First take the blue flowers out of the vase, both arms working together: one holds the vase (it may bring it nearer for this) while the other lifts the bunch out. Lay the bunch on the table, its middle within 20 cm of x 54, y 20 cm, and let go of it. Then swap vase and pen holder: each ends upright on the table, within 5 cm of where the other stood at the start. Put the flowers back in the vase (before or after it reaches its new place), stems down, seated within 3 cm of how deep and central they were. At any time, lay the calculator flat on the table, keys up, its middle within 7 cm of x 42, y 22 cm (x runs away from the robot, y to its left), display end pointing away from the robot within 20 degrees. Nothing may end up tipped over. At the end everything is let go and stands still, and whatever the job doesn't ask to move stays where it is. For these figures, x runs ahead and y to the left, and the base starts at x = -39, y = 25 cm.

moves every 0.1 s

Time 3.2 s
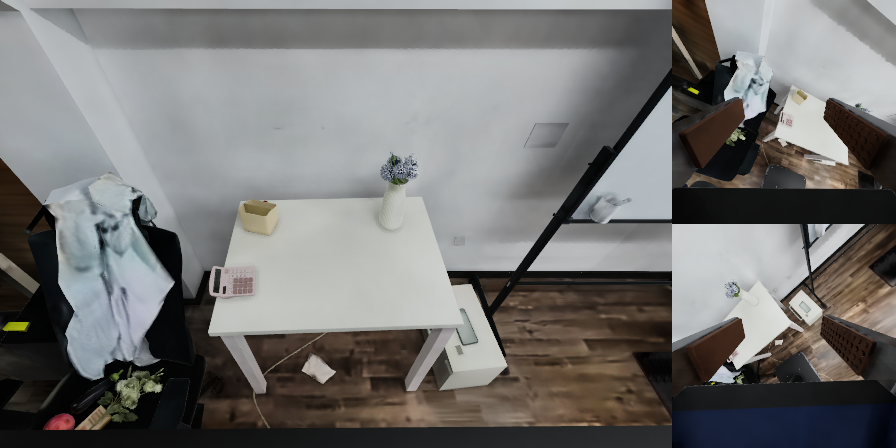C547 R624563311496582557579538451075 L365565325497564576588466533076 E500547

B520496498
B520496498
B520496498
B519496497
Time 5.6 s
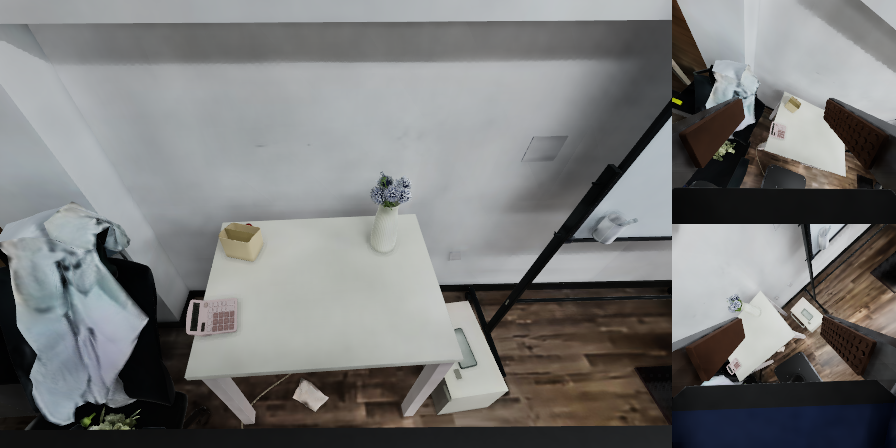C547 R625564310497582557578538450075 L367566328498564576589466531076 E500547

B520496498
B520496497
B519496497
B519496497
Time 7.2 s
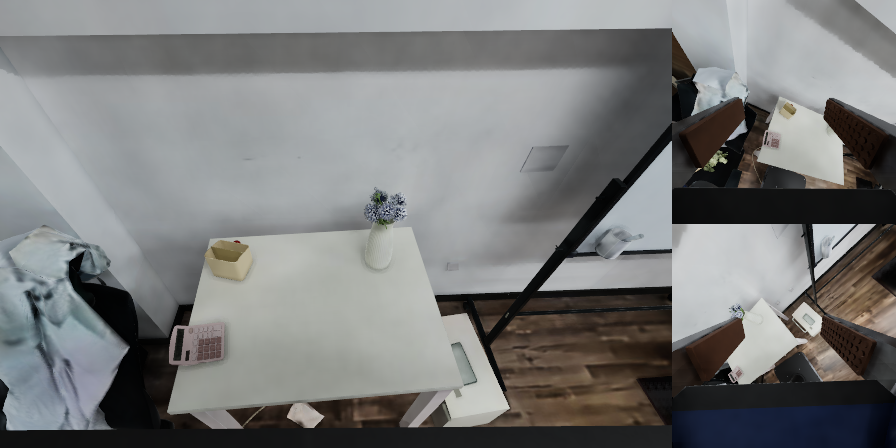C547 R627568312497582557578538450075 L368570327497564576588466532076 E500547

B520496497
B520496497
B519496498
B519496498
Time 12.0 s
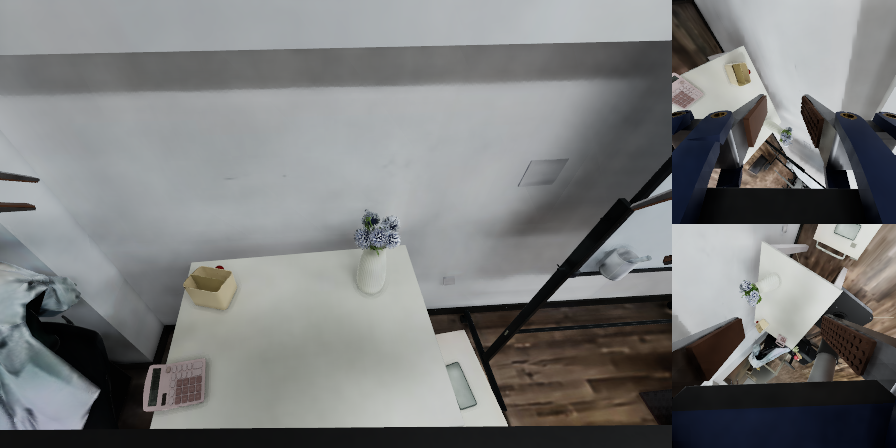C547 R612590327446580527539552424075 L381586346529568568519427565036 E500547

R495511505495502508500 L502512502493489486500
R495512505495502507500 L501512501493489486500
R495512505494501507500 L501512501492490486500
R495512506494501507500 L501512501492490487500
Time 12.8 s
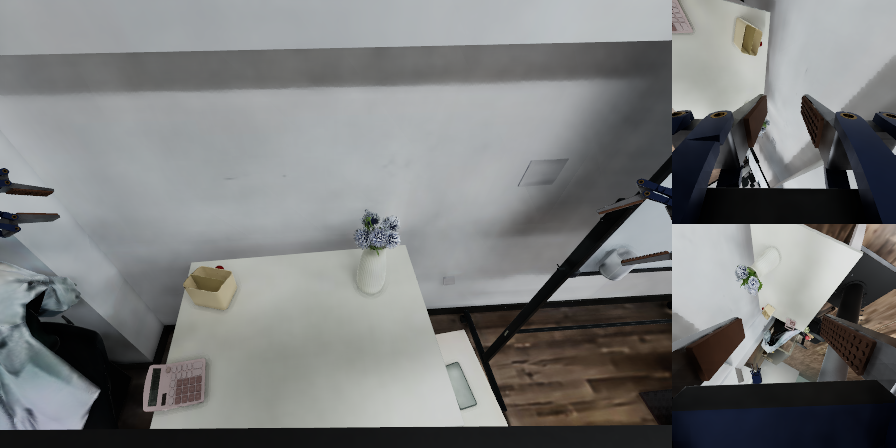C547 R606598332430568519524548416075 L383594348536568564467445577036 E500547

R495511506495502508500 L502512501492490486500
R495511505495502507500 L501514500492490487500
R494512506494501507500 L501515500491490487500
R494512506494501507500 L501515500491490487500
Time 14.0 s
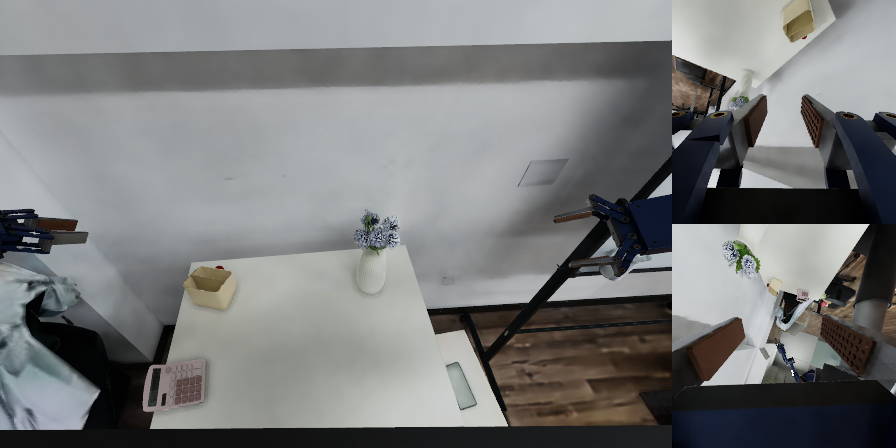C547 R599611342411544512504534406075 L384612348549566557423501564036 E500547

R494511507495501507500 L500515499494494491500
R493512506495501507500 L501515498494494491500
R493511506495501508500 L500514497494494493500
R494511507495501508500 L500514498494494495500
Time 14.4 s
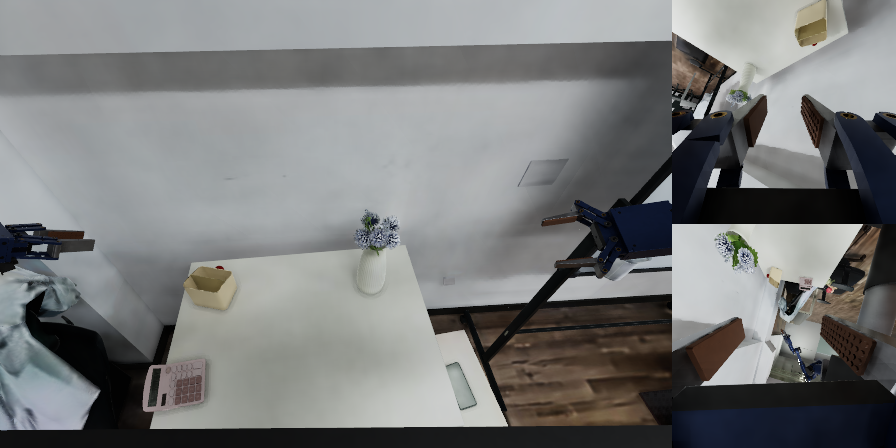C547 R596615345407534511499527404075 L385618348551565556419516556036 E500547

R494511507495501507500 L500514498495494495500
R494511506495502507500 L500514497495494495500
R494511506496502507500 L500514497495494495500
R493511507495501508500 L500514497495494494500
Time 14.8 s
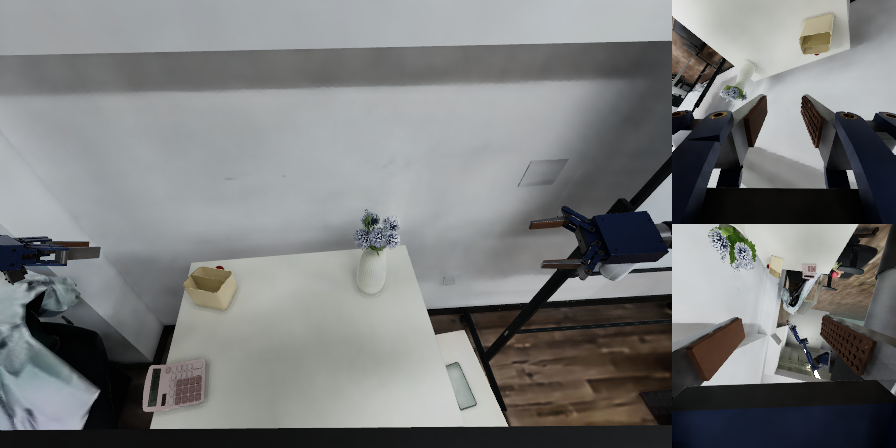C547 R594619348404524511494520402075 L384623347551565556416526547036 E500547

R493510507495501508500 L500514497495494495500
R493511507495501507500 L500514497495494495500
R494511506495501507500 L500514497495494495500
R494511507496502508500 L499514496495494495500
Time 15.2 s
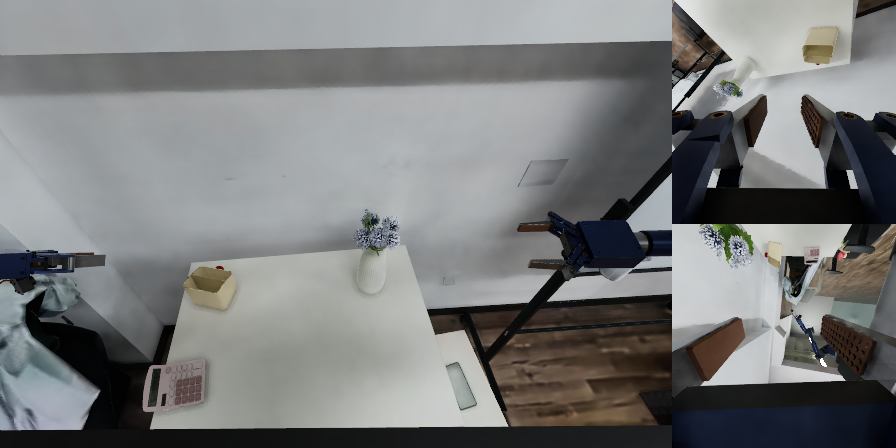C547 R591623351402514511490512401075 L384629346551565556414535537036 E500547

R493511507495502508500 L500514496496495495500
R493511506495501508500 L499514497496495495500
R493511507496501507500 L499514496495495495500
R493511507496501506500 L499514496495495496500
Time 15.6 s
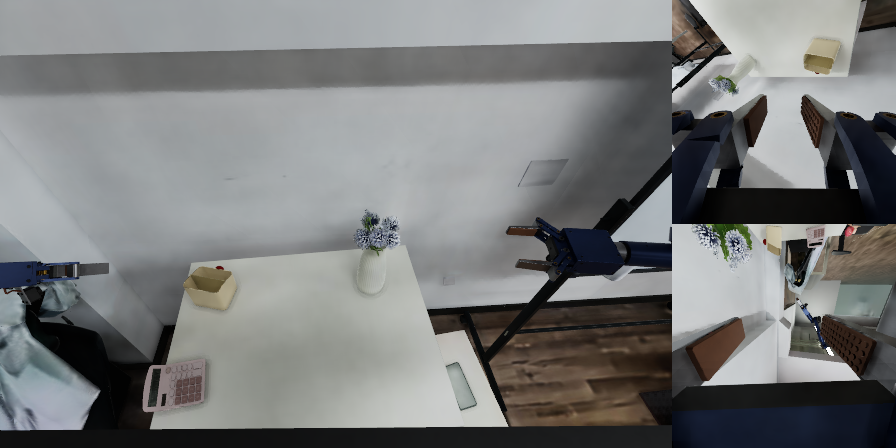C547 R589627354401504513487504401075 L384635344551565556414544528036 E500547

R494510507496501506500 L500514496496495496500
R494511506498501504500 L500513497496495496500
R493511506 L499514496496495496500
R493511507 L499514496497496496500
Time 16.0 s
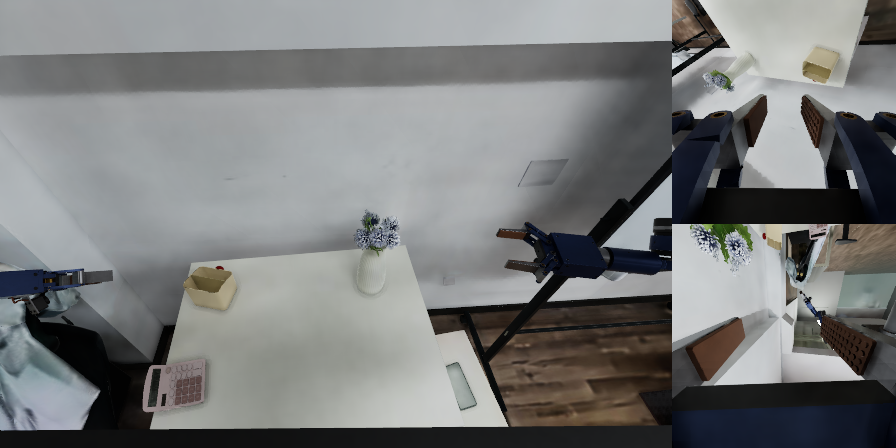C547 R586631356401500514486501401075 L383640343551565556415550520036 E500547

R493510508 L499514495497497497500
R494510507 L499513495498498498500
R494510507 L499513496498498498500
R494510507 L499513496498498498500
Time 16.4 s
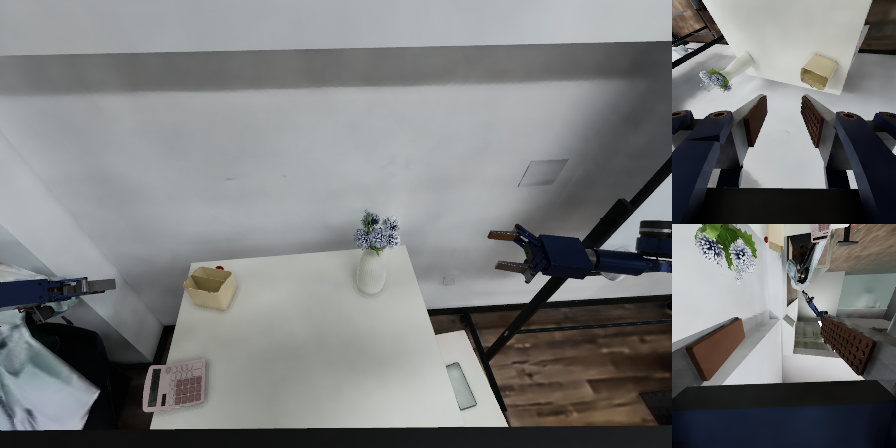C547 R584637360401500514486501401075 L383646341552565556417554514036 E500547

R493510507 L499513495498498498500
R493510507 L498514495498497498500
R493510507 L499514496498497498500
R493511507 L499514495498498498500
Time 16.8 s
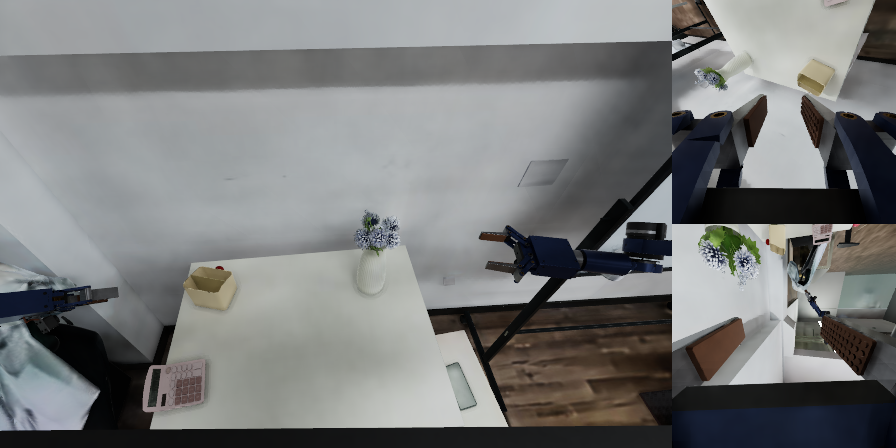C547 R582641362401500514486501401075 L382652340551565556418556510036 E500547

R494510507 L499513495498498499500
R494510507 L499513495
R493510507 L499513495499499499500
R493510507 L498513495
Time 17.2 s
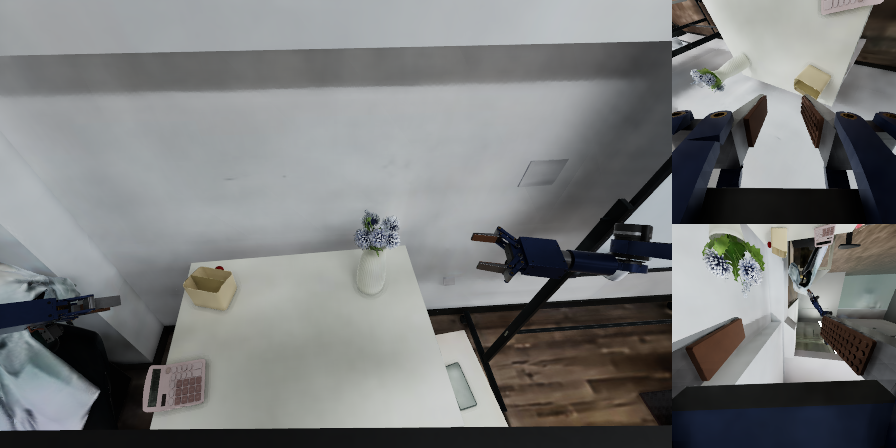C547 R579646366401500514486501401075 L382658338551566556419558507036 E500547

R493510507 L498514495499499499500
R493510507 L499513495
R493510507 L499513494499499499500
R493511507 L498513495
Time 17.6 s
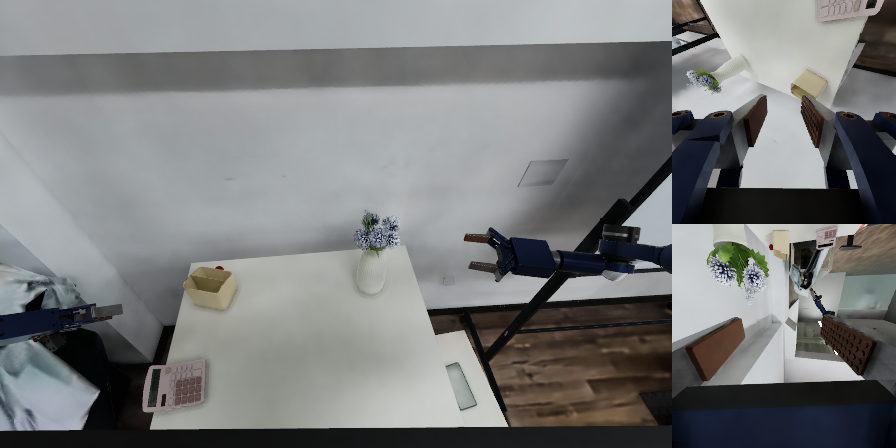C547 R577650369401500514486501401075 L381663335551566556419559505036 E500547

R492511507 L498513495499499499500
R492511507 L499513495499498498500
R492511506 L499513495
R491511506 L498513494
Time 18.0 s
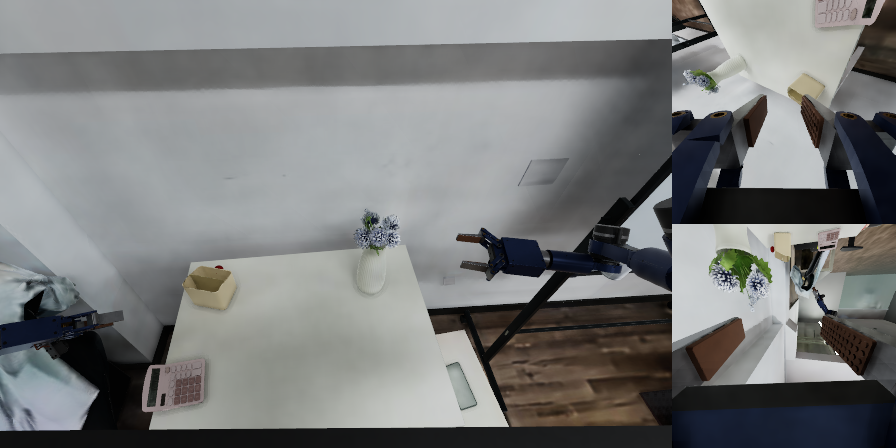C547 R574653372401500514486500401075 L380667334551565556420560503036 E500547

R493512508 L497515494499499500500
R494511508 L497515494498499499500
R494512507 L498515495
R494512507 L498515495500499499500
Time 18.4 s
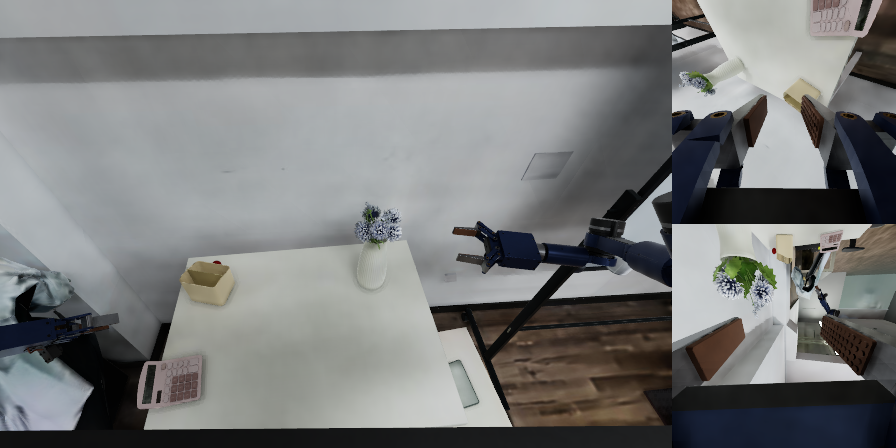C547 R570649374401499515485501401075 L378664331552565555421562501036 E500547

R494511507 L497514495
R494511507 L497515494499499499500
R494512508 L498515494498499499500
R494512508 L498515494
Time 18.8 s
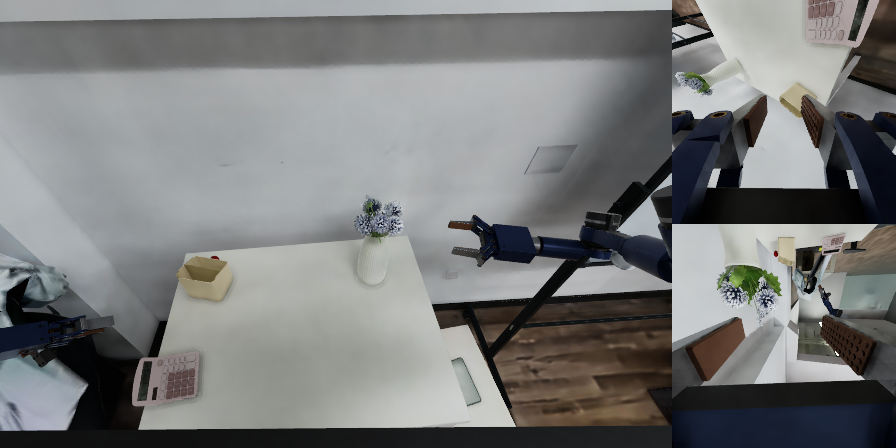C548 R563650377401499514486501401075 L373667328552565555422563499036 E500547

R494512507 L497514495500499500500
R494511507 L497514494499498499500
R494512507 L497515494
R494512507 L498515495
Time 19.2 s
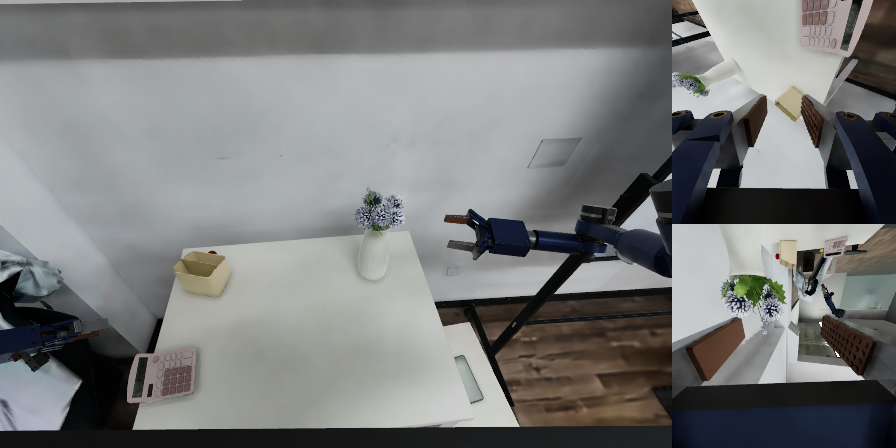C546 R564642382401500515485501401075 L375660330552565555423563498036 E500547

R494512508 L498515495499499499500
R495511507 L498514494
R494512507 L497514494499499500500
R494512507 L497514494
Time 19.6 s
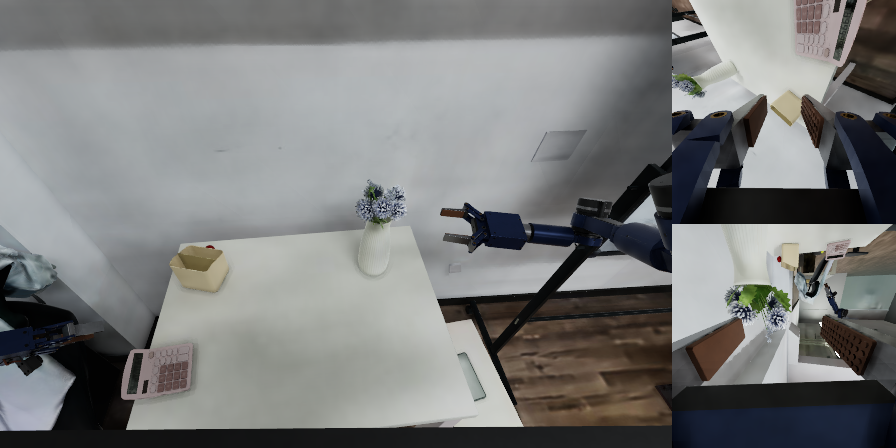C547 R559640383401500513487501401075 L373659321550565556423564494036 E500547

R494512508 L497515494499499499500
R494512508 L497515494
R494512507 L497514494499499499500
R494511507 L497514494
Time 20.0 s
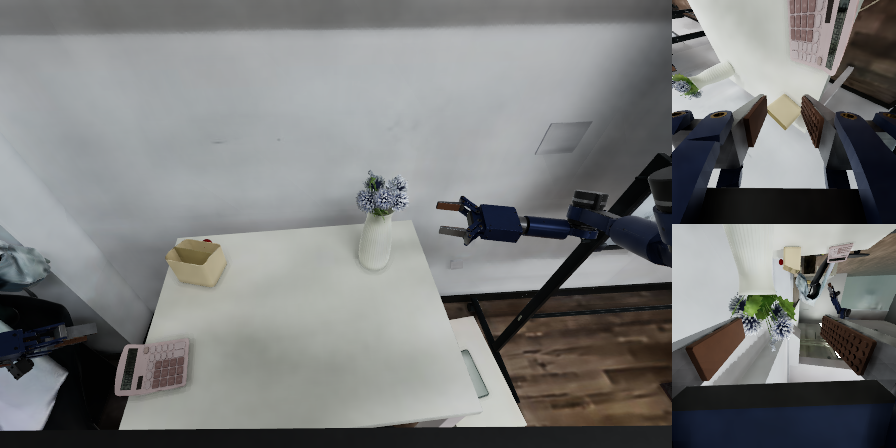C547 R560639385401500513487501401075 L374659319551565556425565493036 E500547

R494511507 L497515494499499500500
R494512507 L498515494499498499500
R494512508 L498514494
R495512507 L497515494
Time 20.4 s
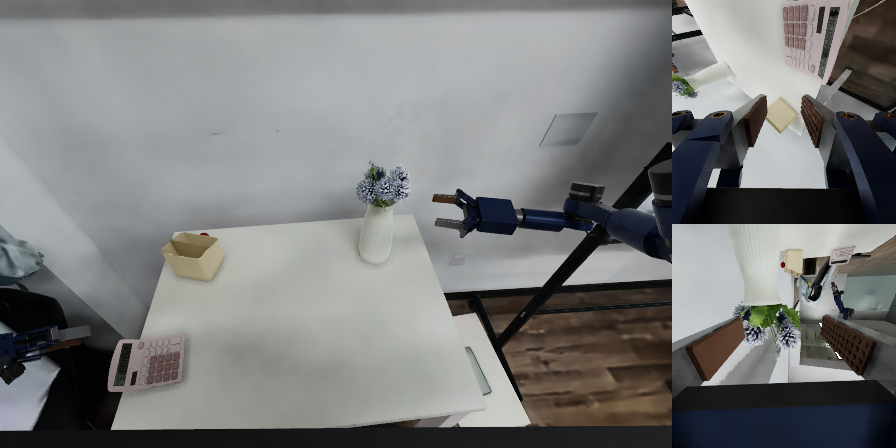C547 R559636388401500514486501401075 L375657318551565556426566491036 E500547

R494512507 L497515494499499500500
R494512507 L497514494
R494512508 L497514494499499499500
R494512508 L497515493
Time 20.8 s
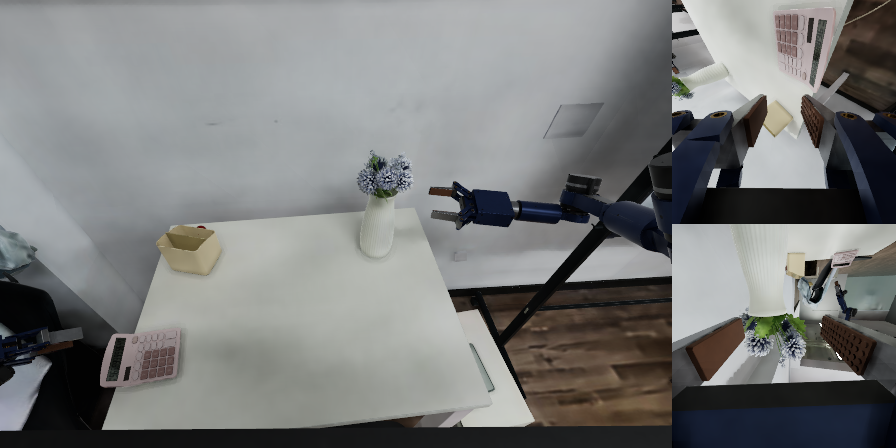C547 R555633390401500515485500401075 L371655315552565555426567490036 E500547

R494512507 L497515493499499499500
R495512507 L497514494
R494512507 L497514494
R494512507 L497515494499499500500
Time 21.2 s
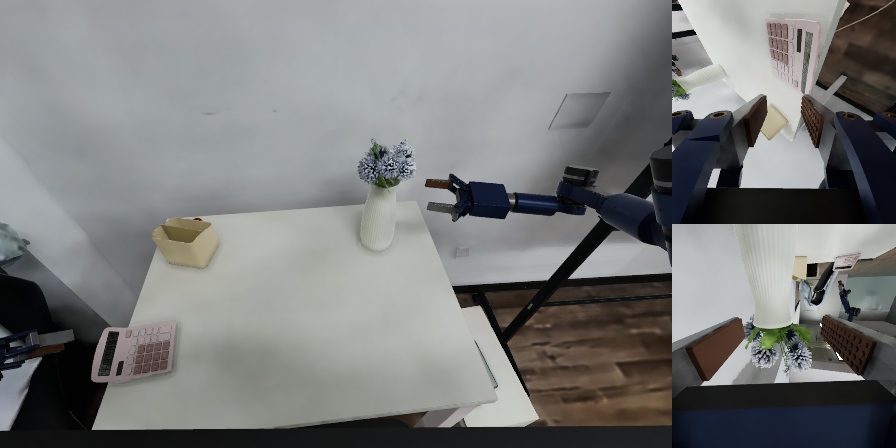C547 R549629391401500514486501401075 L368652309551565556427568488036 E500547

R495511507 L497514494
R495510507 L497513494499499499500
R497508504 L498510496
R497507504 L498509496
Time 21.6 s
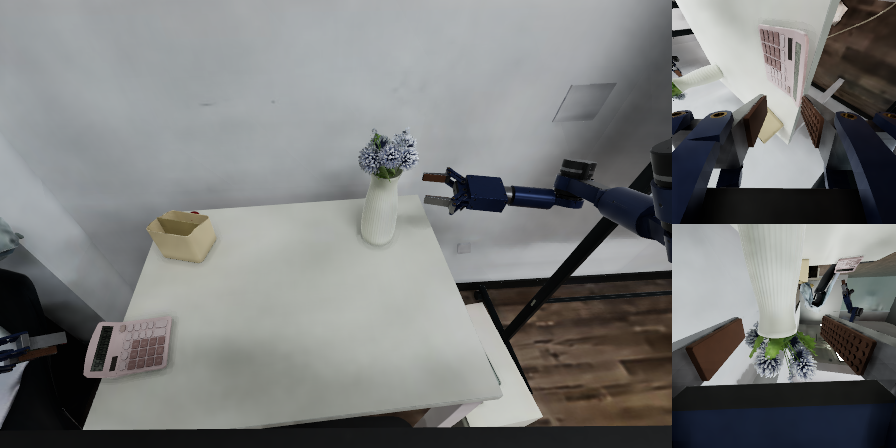C547 R549626399401500514486501401075 L369649312551565556428568486036 E500547

R496507505 L498508496
R495508504 L498510496499499500500
R497504502 L499505498
R496504502 L499506498
